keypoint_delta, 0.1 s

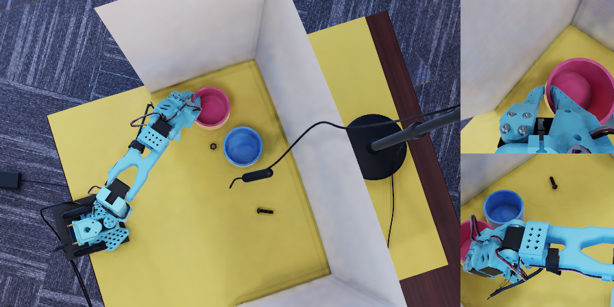R -87 1412 213, 30 82 50, 86 1 -52, 5. Camera 1494, 0 100 7, 100 0 0

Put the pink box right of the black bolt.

R500496501505500497495500502
